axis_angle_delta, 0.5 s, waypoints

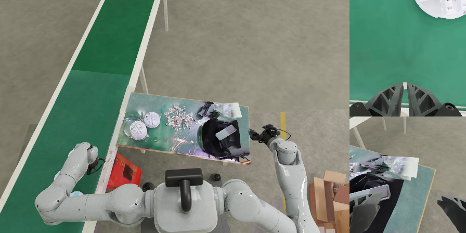R 389 -442 219, 80 15 -58, 16 -99 -3, 79. L 284 511 26, 2 15 -99, 99 -14 -1, 4. Camera -105 27 1299, 49 -1 -87, -5 -100 -2

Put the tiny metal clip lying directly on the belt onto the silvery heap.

right position: 0.0 0.0 0.0
left position: 0.8 -1.1 3.7; rotation: 0.06 -0.96 -0.27 0.5; gripper: 0.0
